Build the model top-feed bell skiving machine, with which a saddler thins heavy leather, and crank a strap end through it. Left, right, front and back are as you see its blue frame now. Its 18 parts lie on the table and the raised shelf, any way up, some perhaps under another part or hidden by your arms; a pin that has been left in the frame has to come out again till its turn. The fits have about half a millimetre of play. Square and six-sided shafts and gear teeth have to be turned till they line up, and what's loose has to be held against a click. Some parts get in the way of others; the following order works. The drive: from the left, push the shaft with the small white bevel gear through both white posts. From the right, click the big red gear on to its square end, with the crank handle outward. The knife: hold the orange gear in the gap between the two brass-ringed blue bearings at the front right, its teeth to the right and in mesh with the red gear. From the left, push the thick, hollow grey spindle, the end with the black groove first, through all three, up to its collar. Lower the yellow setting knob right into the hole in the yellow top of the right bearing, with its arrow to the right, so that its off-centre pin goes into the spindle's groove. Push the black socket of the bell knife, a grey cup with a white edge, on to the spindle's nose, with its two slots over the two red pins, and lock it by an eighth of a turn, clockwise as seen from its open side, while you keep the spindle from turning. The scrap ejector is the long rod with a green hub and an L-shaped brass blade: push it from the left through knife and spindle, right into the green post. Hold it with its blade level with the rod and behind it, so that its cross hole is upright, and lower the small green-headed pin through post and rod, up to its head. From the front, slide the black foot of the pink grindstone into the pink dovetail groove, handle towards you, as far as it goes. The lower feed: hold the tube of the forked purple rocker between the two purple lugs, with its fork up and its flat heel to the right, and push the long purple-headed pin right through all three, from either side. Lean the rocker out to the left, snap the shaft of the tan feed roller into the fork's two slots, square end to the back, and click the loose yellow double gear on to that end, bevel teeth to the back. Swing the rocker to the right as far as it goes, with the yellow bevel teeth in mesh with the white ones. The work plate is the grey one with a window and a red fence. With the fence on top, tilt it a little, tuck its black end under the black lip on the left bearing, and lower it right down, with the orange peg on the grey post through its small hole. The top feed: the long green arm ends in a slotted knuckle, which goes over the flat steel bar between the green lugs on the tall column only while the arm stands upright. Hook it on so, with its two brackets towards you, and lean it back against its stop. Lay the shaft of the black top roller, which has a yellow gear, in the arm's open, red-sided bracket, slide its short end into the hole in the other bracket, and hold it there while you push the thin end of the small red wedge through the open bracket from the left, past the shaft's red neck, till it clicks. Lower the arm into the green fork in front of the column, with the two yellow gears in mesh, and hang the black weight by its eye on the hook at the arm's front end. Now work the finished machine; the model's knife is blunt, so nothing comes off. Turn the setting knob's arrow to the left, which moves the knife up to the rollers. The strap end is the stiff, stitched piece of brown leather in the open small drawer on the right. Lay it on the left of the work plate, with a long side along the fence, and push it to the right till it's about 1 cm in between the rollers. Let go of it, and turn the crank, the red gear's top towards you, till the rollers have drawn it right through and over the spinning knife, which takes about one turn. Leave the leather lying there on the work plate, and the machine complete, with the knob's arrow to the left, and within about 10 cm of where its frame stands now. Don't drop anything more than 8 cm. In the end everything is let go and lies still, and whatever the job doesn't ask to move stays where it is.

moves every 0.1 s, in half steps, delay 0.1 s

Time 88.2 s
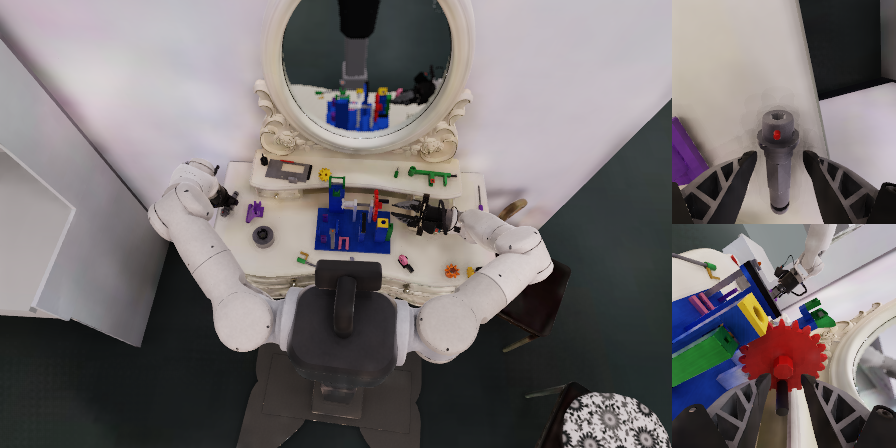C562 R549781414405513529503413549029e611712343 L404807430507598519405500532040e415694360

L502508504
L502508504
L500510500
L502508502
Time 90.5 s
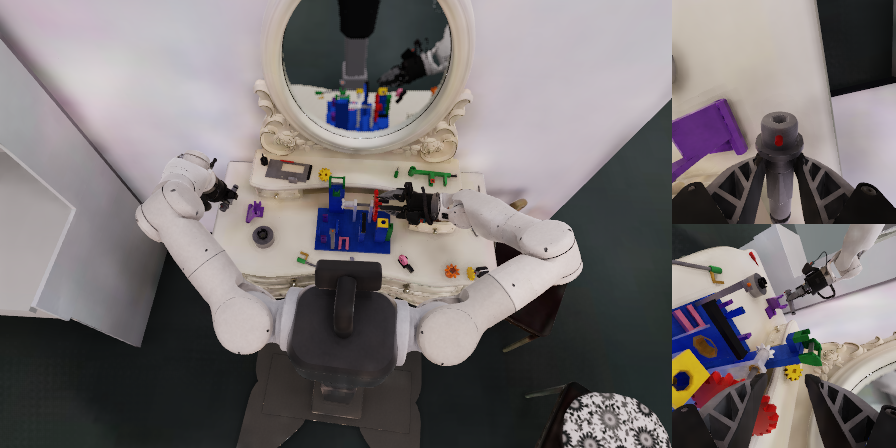C562 R535762410410535527477411539035e615690334 L409795427514597518405508531020e412685354

R484474495503500492500 L517486485499498490490
R481474494503498492500 L517486485499498492490
R484474495503498492500 L519486486499498492490
R482474496505498492500e503488486 L519486486501498490490
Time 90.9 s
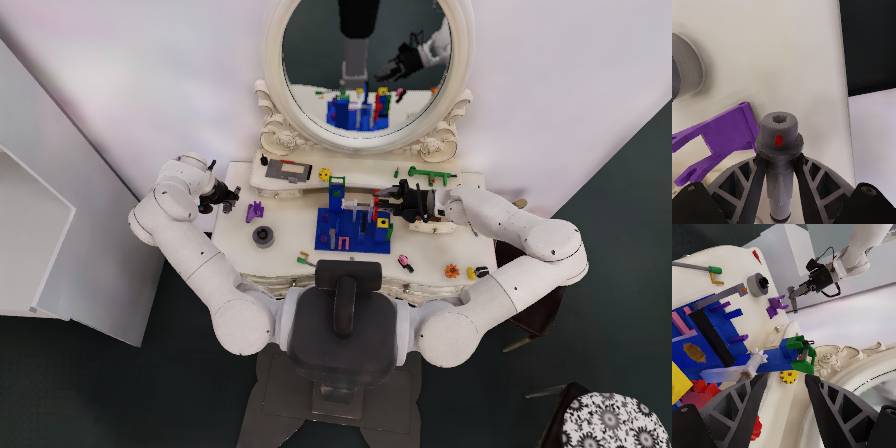C562 R532758409413540527471412538035e615686332 L413792425520596518406514530020e410683352

R486480495503498494500e505494488 L513490487499498492490
R486476495504498496500 L515492489499500492490
R484474497503500494500 L519490488501500492490
R482472496505500492500 L519490486501498490490
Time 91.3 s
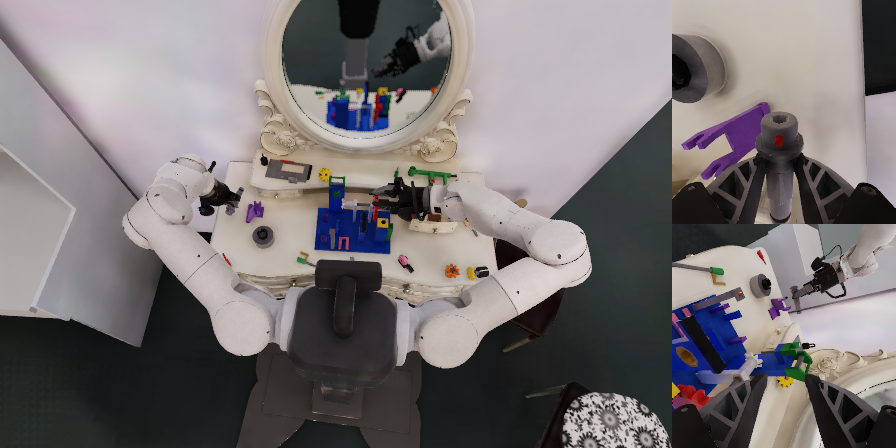C562 R529754408415544528467413535035e615683331 L416790422526595518407520530020e408681349

R481474494505498492500 L521490488499498490490
R481474494503498492500 L521492488499500490490
R482474496503498492500 L521492488501500490490
R482474496505498492500 L519492486501498490490
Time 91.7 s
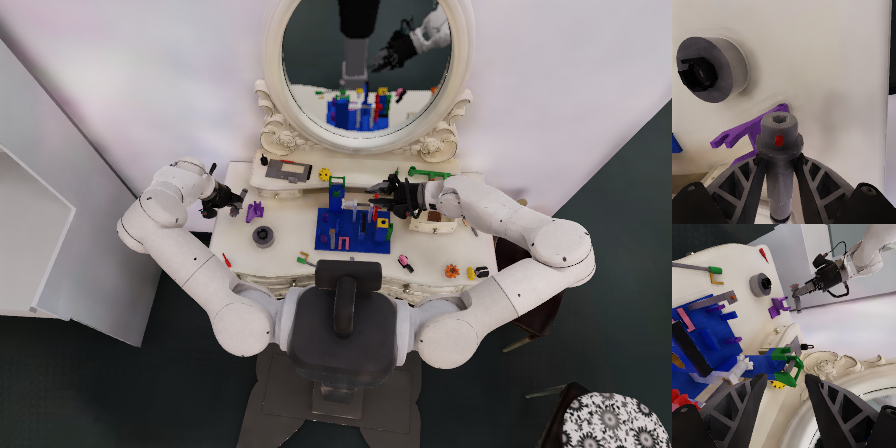C562 R525749407417549528461414533035e614679329 L420789420533593518408527529020e406681347

R486480495503498494500 L515492491499498492490
R484480495503498492500 L517492491501500492490
R480482496503498490500 L523490488501500490490
R475478494505496490500 L527490486501500490490
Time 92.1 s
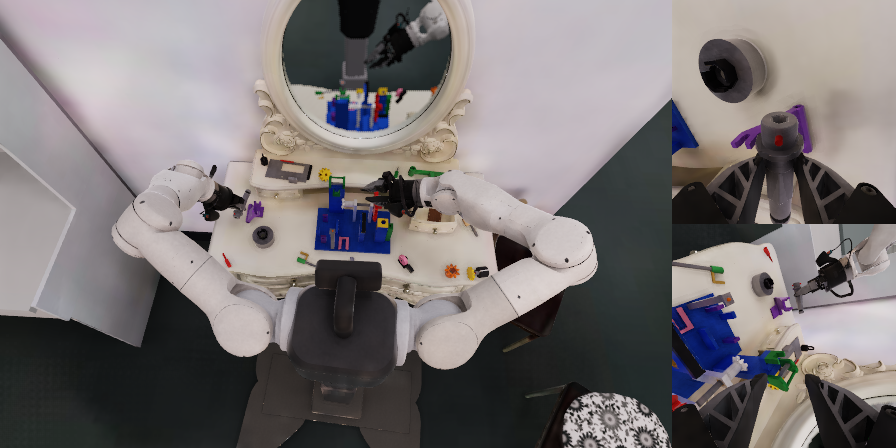C562 R523746407420553529456416531035e612675329 L423788418538591519410532529020e404680344

R477480494505496490500 L527488488501500490490
R477478494505498490500 L525490488501498488490
R477478494505498490500 L525490488501498488490
R481482494505498492500 L519492488499500492490
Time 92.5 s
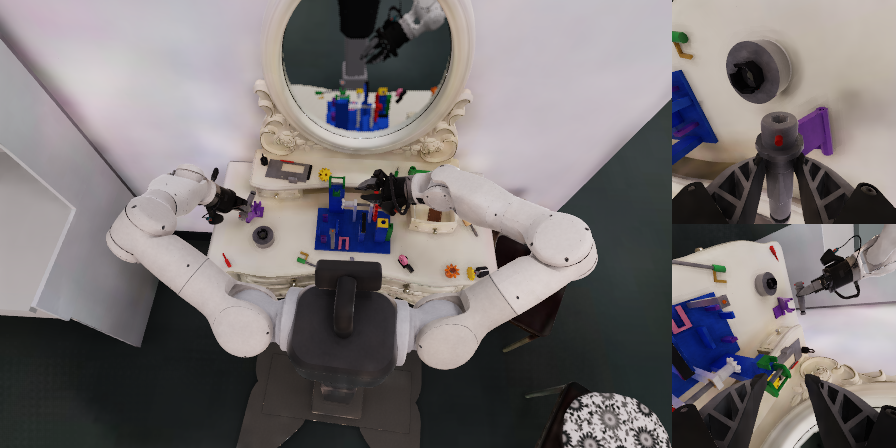C562 R519742406424558529449419528035e609671329 L429786415545587520412538528020e402680341

R483488493503498492500 L521490490501500492490
R481492494503498492500 L523488490501500490490
R479492494505498490500 L527488488501500488490
R479492494505498490500 L527486490501500488490
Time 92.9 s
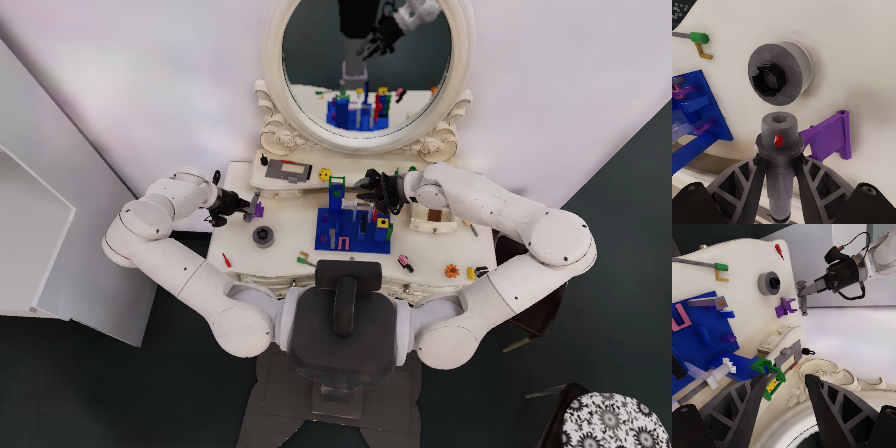C562 R515740405428562530443422525035e606666329 L434783413551583520415545529020e400680339

R477490494505496490500 L527488488501500490490
R477490494503496490500 L525488490501500490490
R481492494503498492500 L523490490501500490490
R481496494505498492500e490492503 L523488490501500490490
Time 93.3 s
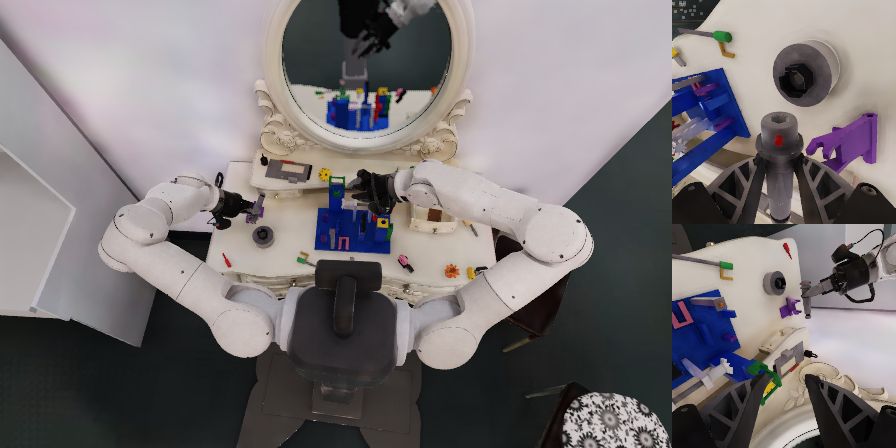C562 R512739404432566531438425522035e603663329 L438782411557580521419550529020e399680337

R481498494505498492500 L525486490501500490490
R477500492503498490500 L527484492501500490490
R479500492503498490500 L527486490501500490490
R479498494505498490500 L527486490501500488490
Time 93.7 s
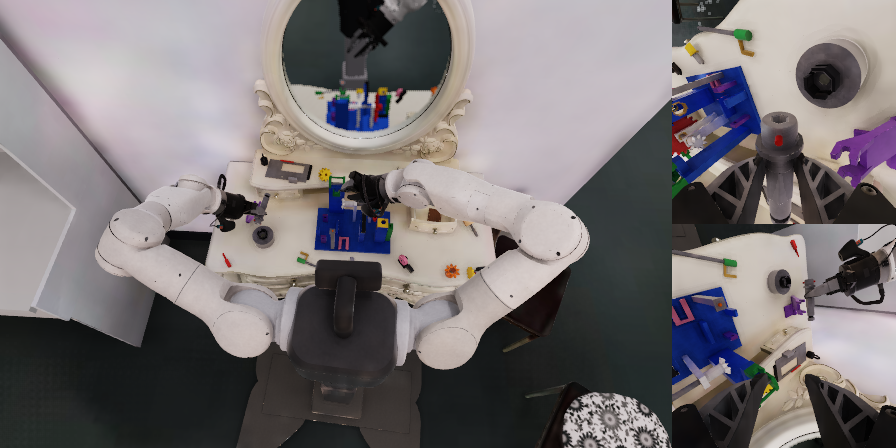C562 R508739403436570532432429520035e599661330 L443779409562576521422556529020e398681335

R479498494505498490500 L525486490501500488490
R479500492503496490500 L525486490503500490490
R479500494503496492500 L525484490503500490490
R482500496505498492500 L525484490501500490490
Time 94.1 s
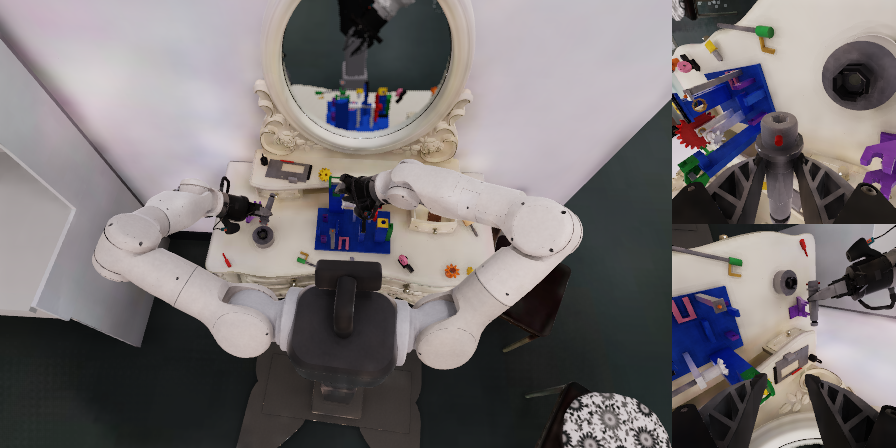C562 R504739401441574533427434516035e594657332 L449776406568570522427562530020e396682332

R482502496505498490500 L525484492501502490490
R479502494503498490500 L525484490501502490490
R479502494503498490500 L525484490503500490490
R480500496505498492500 L527482490503500490490
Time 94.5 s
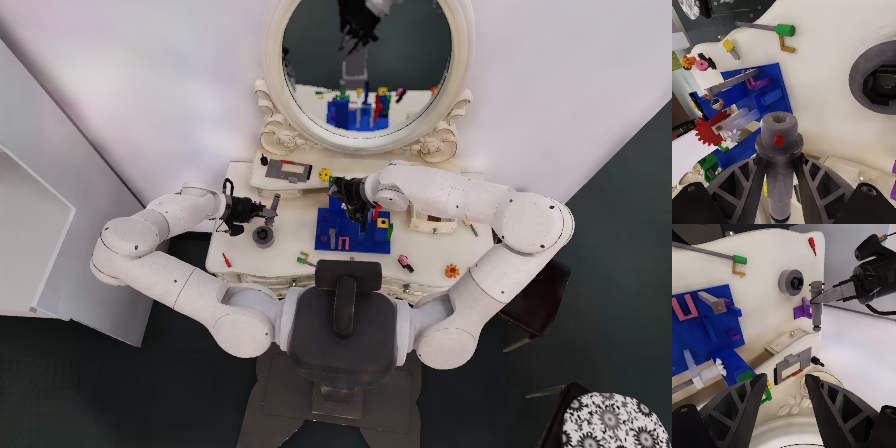C562 R501740400446577534422439514035e589654333 L453774405573565522431566531020e395683330

R480500496505498492500 L525484490501500490490
R488502495501498494500 L516490495501500494490
R488502495501498494500 L518490495501500492490
R484502495503500492500 L521484492501502490490
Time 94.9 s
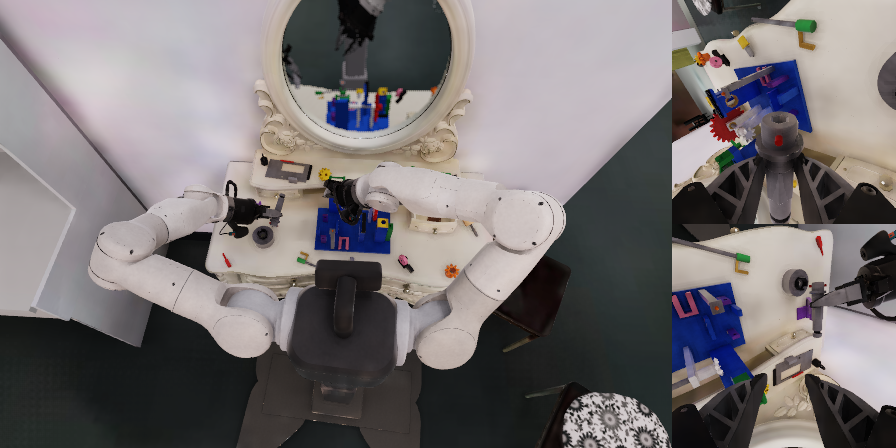C562 R498741400450579536419443512035e584652334 L458771403577560523436570532020e394684328

R479502494505498490500 L525482490501502490490
R479500494505498490500 L525482492503502490490
R482500496505498492500 L525482490503500490490
R480500496505498492500e477496508 L525482490503500490490
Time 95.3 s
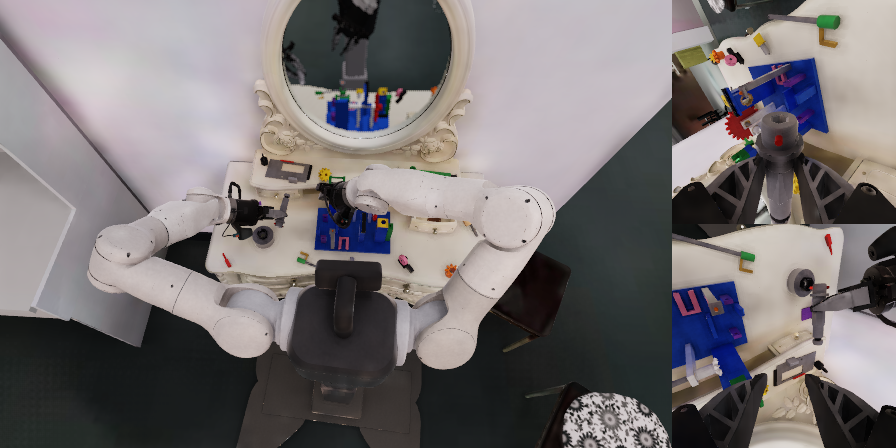C562 R494741398455581538415449509035e579650335 L463768401581554523442574534020e393685327

R482502496503498490500 L525482490501502490490
R486502495501498494500 L516488495501502494490
R486502497503498494500 L518488495501500494490
R484504495503498492500 L521488490501500490490
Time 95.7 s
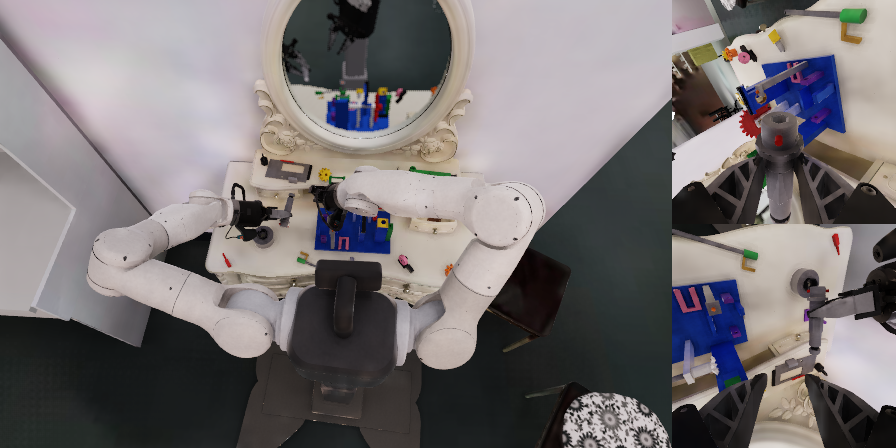C562 R491742398460583539412454508035e574649335 L466765399584549523446576535020e392686326

R477502494503498490500 L525486488503502488490
R480500496505498490500 L525486488503502490490
R480500496505498492500 L525486488501502492490
R482502496503498492500 L523486490501502492490
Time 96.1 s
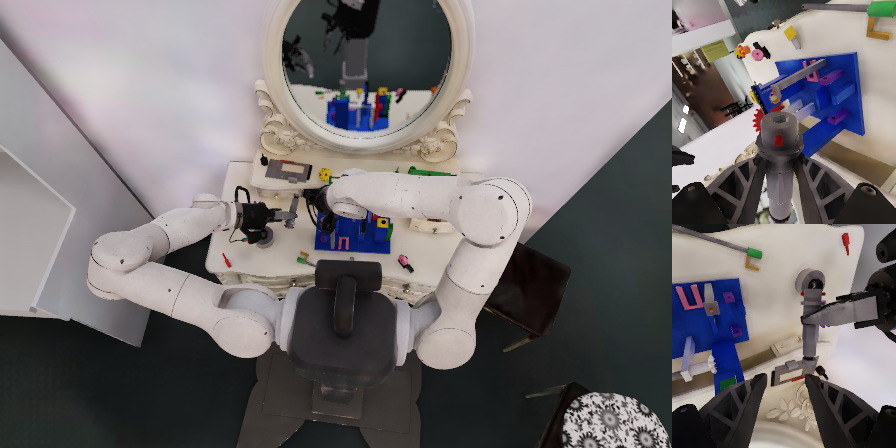C562 R488743397465584541409460505035e568648336 L471762397588543523452580537020e391688325

R484502495503498492500 L519486492503500492490
R486500497503500494500 L515490493501500492490
R492498499 L513492493501502494490
L514492495501502494490
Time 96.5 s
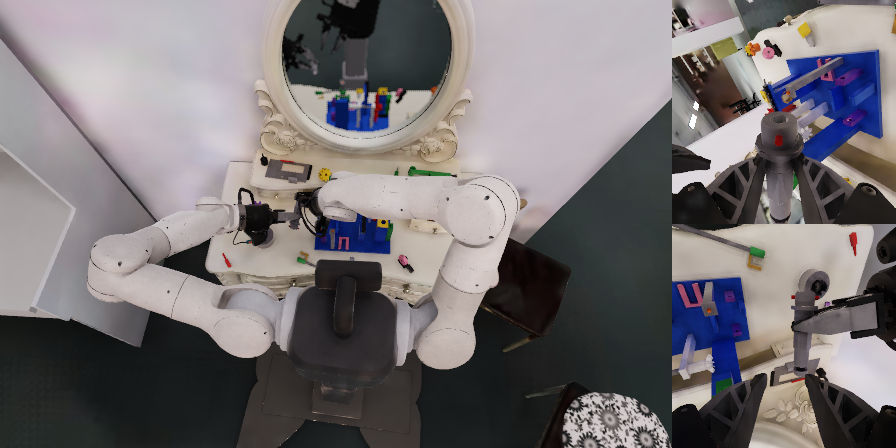C562 R485743396469585542407464504035e564647336 L474760396590538523456581538020e390689324

L515494493501502494490
L513494493501500494490
L511494493501500494490
L511496493
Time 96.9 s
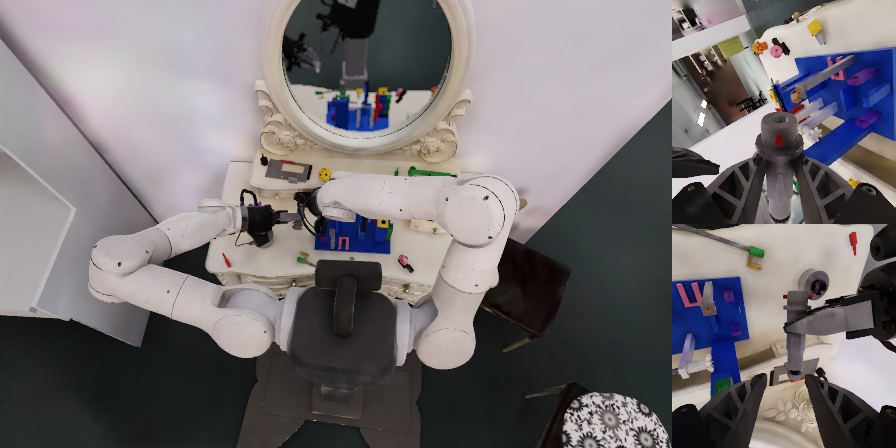C562 R485743396469585543407464504035e563647336 L477759394591534523460583539020e390690324

L509496493500502496490
L510496495500502496490
L508496497502500496490
L508496497502500496490
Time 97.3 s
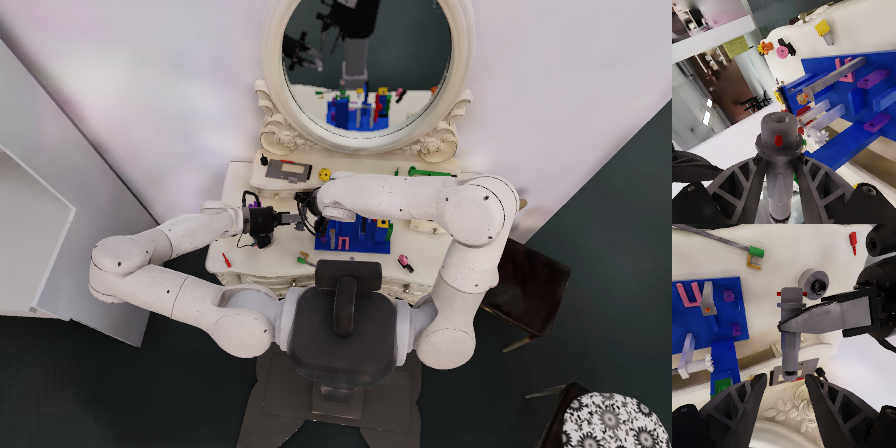C562 R485743396469585543407464504035e563647336 L478758394592531522462583540020e390691324

L510496495502500496490
L510496495502500496490
L510496495500502496490
L510496495500502496490
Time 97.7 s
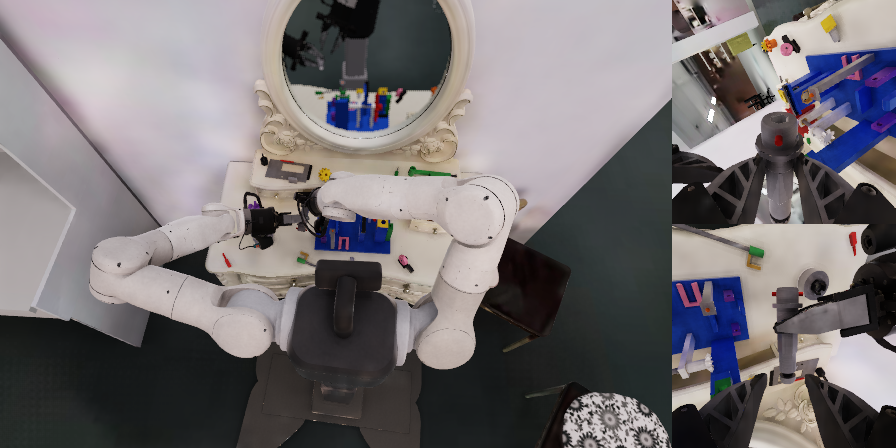C562 R485743396469585543407464504035e563647336 L480758393593528522465584541020e390692324

L508496495
L508496495502500496490
L506496498
L504498498
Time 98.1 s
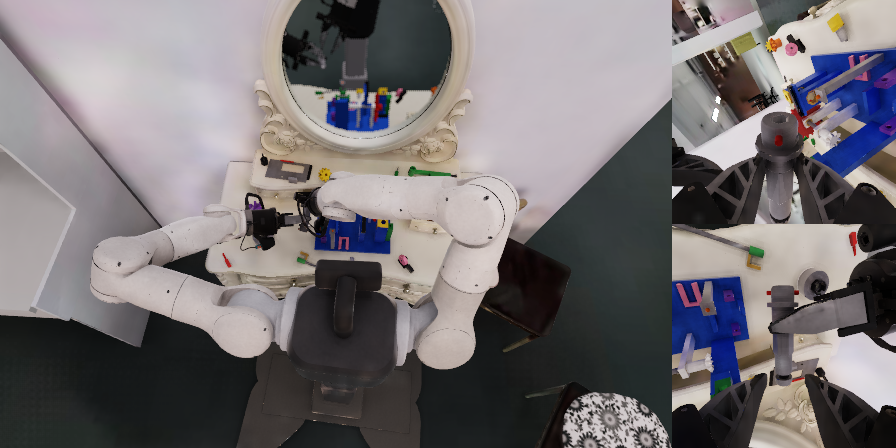C562 R485743396469585543407464504035e563647336 L481757392594526522467585541020e390692325

hold
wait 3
R498510504500498502500
R495520508
R495526510
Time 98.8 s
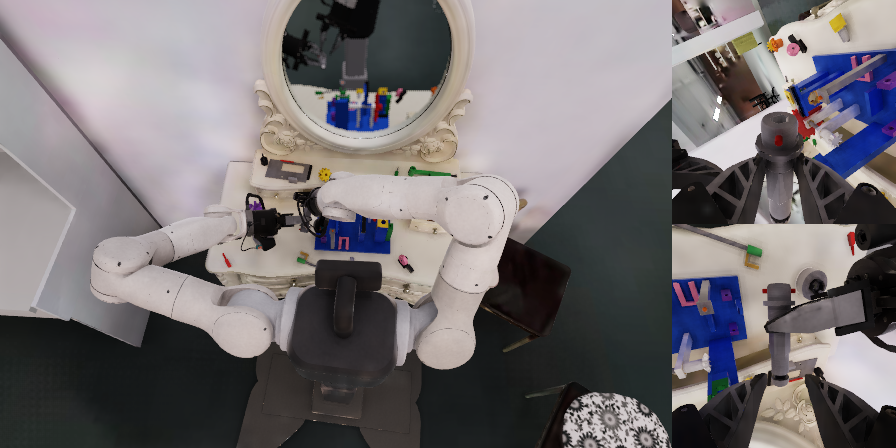C562 R484744397468584543407463503035e563647337 L482757392594526522467585541020e390692325

R495524508
R497522508498498500500
R497520506
R498514504
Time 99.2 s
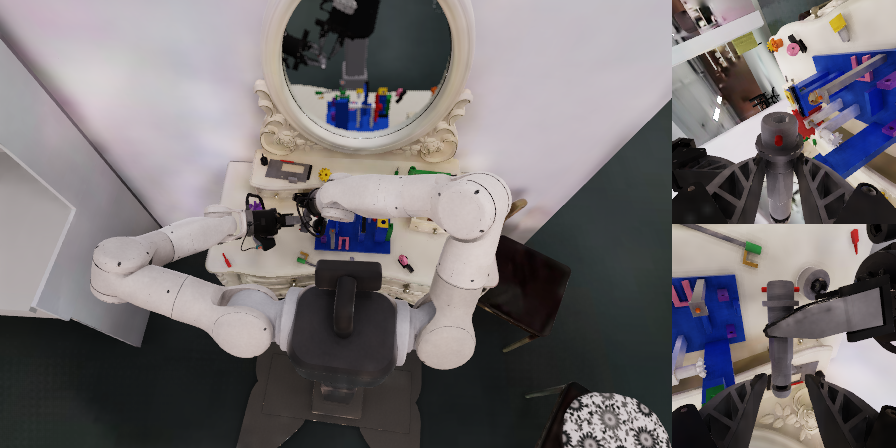C562 R483748399467585542407463503035e561649339 L482757392594526522467585541020e390692325

R498512504
R497512506
R497514506
R498514504
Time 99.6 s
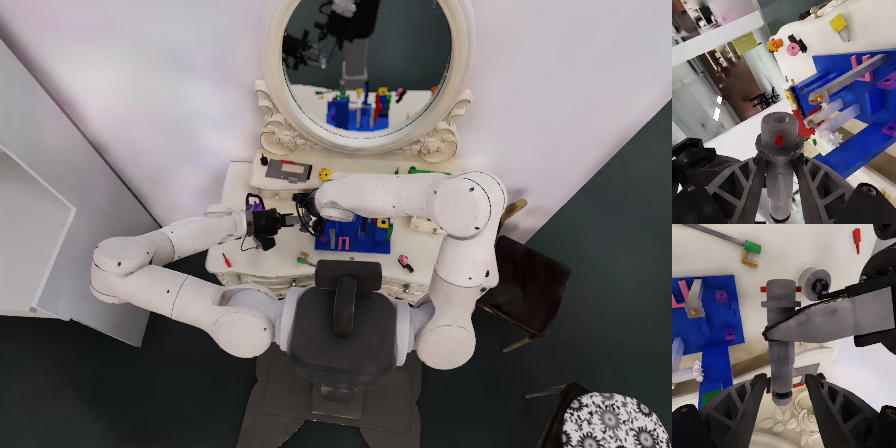C562 R482750400467585542407463503035e560650341 L482757392594526522467585541020e390692325

R498514504
R498512504
R498510504
R498508504
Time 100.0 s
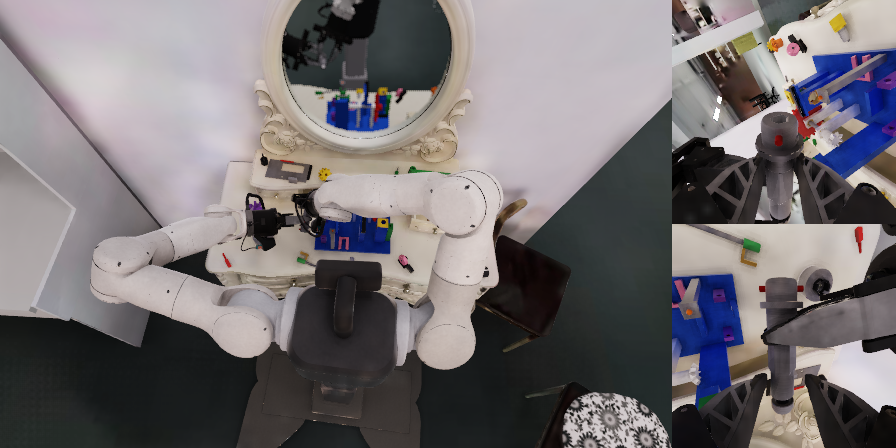C562 R482752400467585542407463503035e559651342 L482757392594526522467585541020e390692325

R498510502
R498510504
R498510504
R498510504
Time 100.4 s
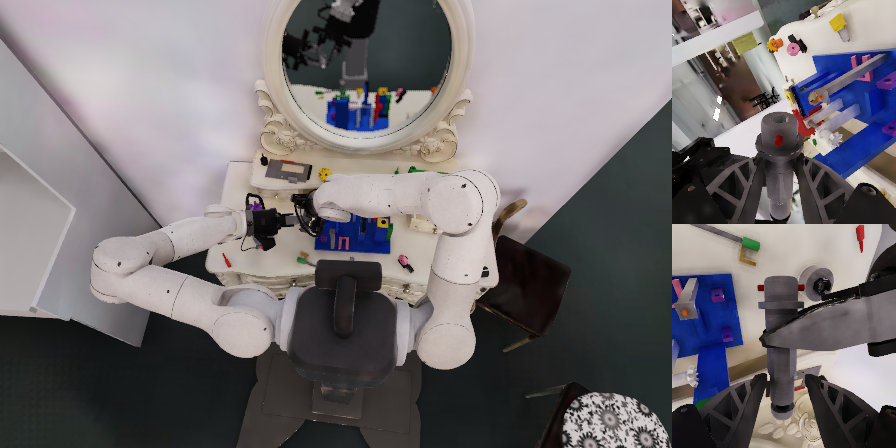C562 R481753401467585542407463503035e558652343 L482757392594526522467585541020e390692325

R498512504
R498512504
R498512504
R498508502
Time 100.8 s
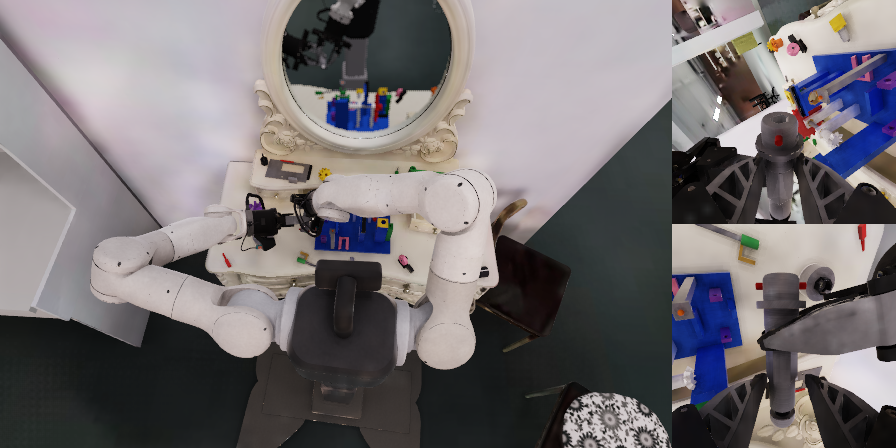C562 R481755402467585542407463503035e557653344 L482757392594526522467585541020e390692325

R500506502
Re506506505
R502504500500500502465
R500502500500500502465
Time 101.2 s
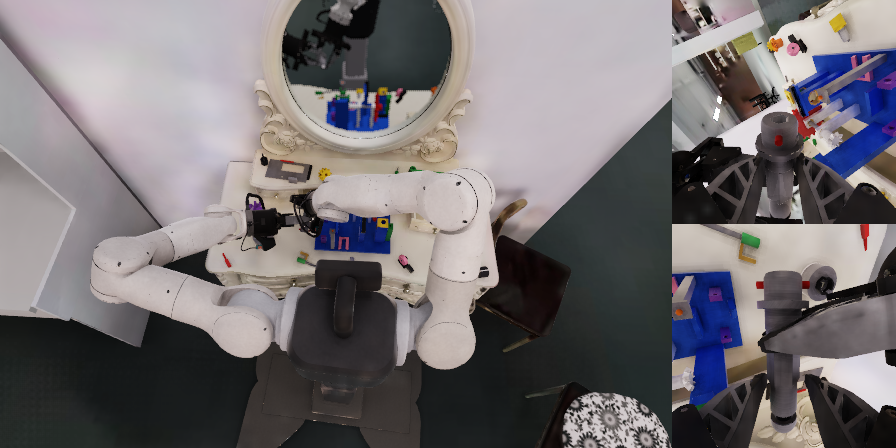C562 R481755402467585542407463503022e557653345 L482757392594526522467585541020e390692325

R500502498500498500479
R500502498498498500481
R500502498498498500481
R500502498500500500481
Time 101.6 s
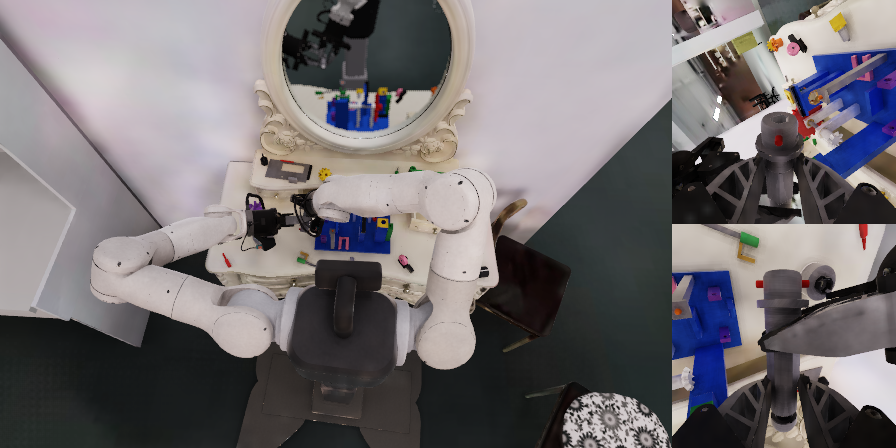C562 R481755402467585542407462503020e558654345 L482757392594526522467585541020e390692325

hold
hold
hold
hold
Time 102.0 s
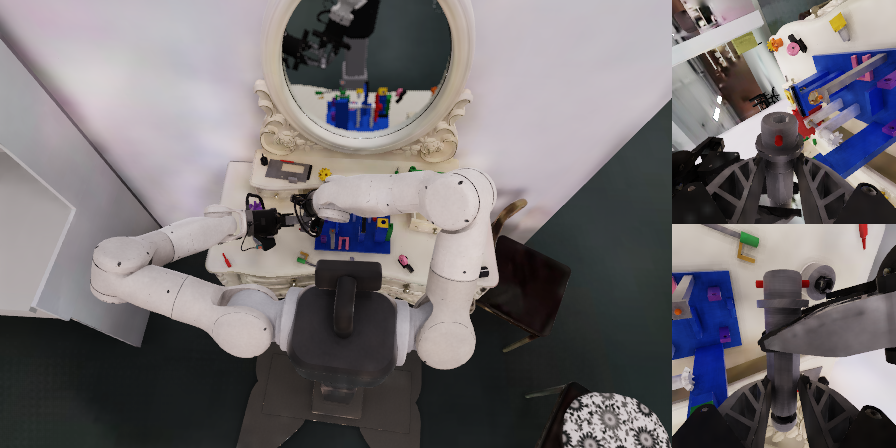C562 R481755402467584542407462503020e558654345 L482757392594526522467585541020e390692325

L500500500500500500514
L500500500500500500513
L500500500500500500512
hold
hold
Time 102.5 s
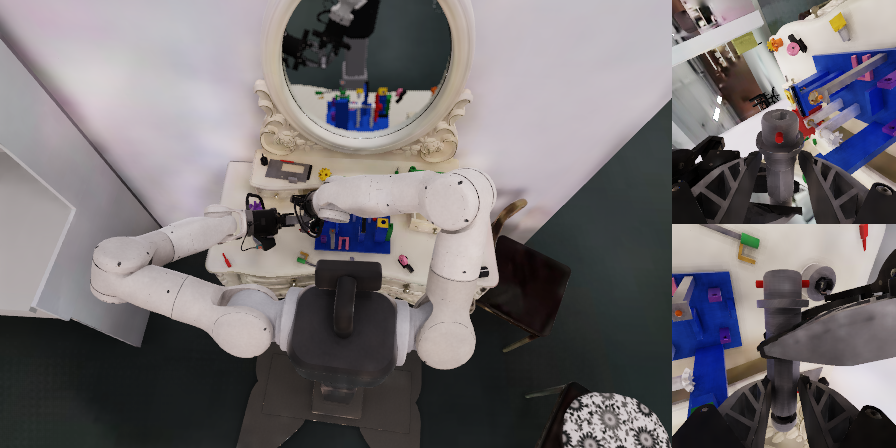C562 R481755402467585542407462503020e558654345 L482757392594526522467585541032e389693324

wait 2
L482496496
L463490491
L472494496
L476494498
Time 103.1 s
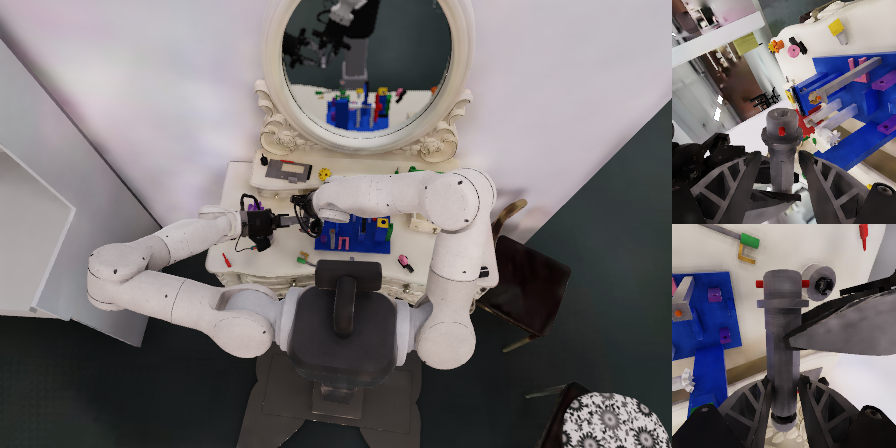C562 R481755402467585542407462503020e558654345 L477755391594526522467585541033e388693321

L473496494
L474496496
L478496496
L482498496
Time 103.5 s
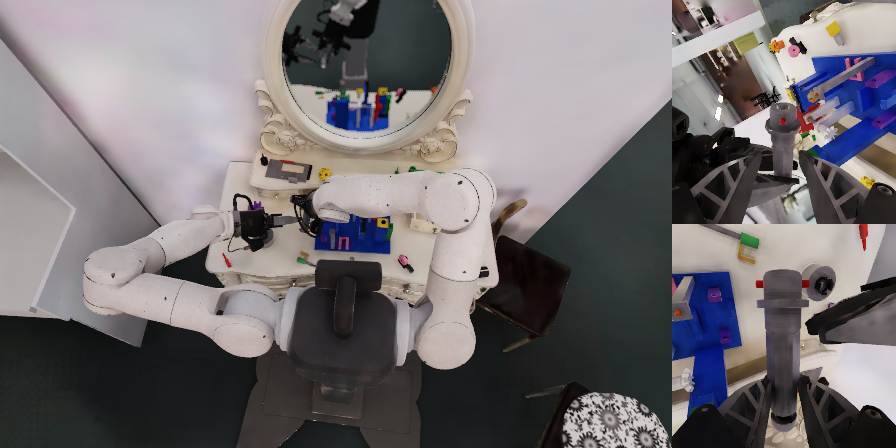C562 R481755402467585542407462503020e558654345 L473754390594525522467585541033e388691318

L486500497
L488500499
L488500499
L488500499
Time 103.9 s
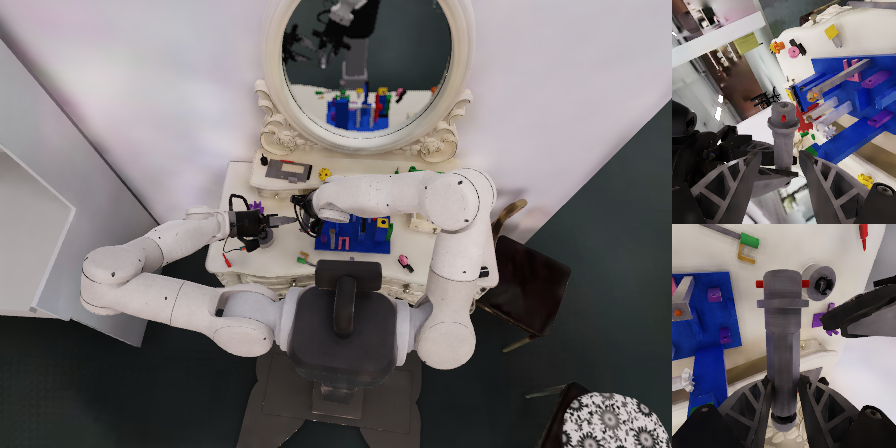C562 R481755402467585542407462503020e558654345 L471753389594526522467585541033e389689318

L488500499
L490500499
L494502500
hold
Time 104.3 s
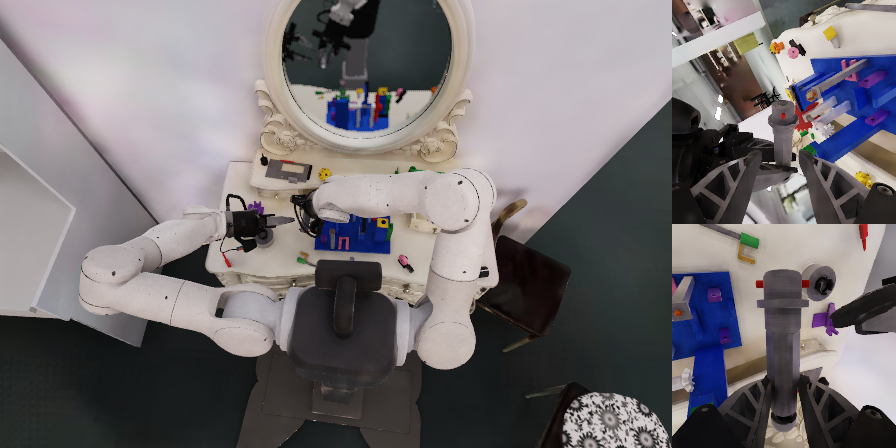C562 R481755402467585542407462503020e558653345 L469753389594526522467585541033e389688317

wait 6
R531476513504514500490 L521468508511496491508
R560452525508528497490 L543434514525490482508
R575438534512534495490 L557422515530488475500
R575438530512534495490 L557428513528490476500
